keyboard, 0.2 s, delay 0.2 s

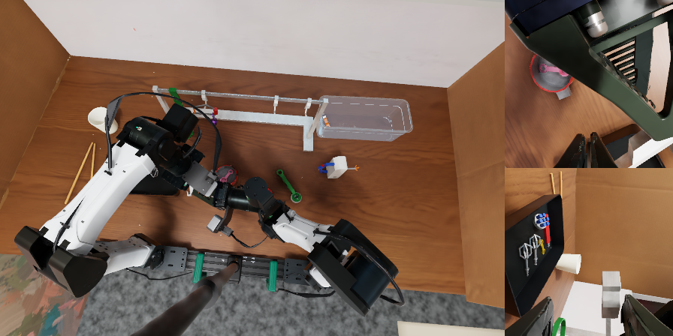R -138 690 177, -97 16 18, -17 -98 -5, 41. L -144 664 216, 24 97 -1, -54 13 -83, 3. Camera 871, 1 94 34, 100 -1 0

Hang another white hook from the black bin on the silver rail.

R> w1 x1 L> x3
